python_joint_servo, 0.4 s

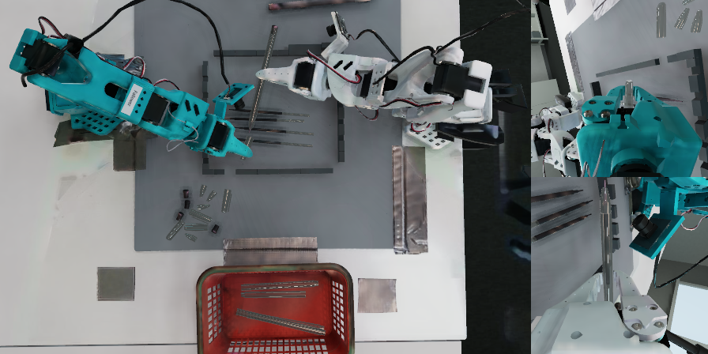R joints 12 -14 80 -41 3, 36 5 62, 14 90 -41, 6 41 91, 9. L joints 27 -39 75 5 6, -76 22 58, -27 -70 -67, 16 65 -74, 8. Camera -117 -19 865, 1 2 -100, 5 -100 -2
right.servo_j([0.210, -0.247, 1.392, -0.721, 0.049])
right.gripper.move(0.009)
left.servo_j([0.476, -0.689, 1.303, 0.093, 0.110])
left.gripper.move(0.008)

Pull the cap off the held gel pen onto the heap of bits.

right.servo_j([0.200, -0.201, 1.396, -0.790, 0.042])
right.gripper.move(0.000)
left.servo_j([0.727, -0.743, 1.230, 0.382, 0.272])
left.gripper.move(0.000)
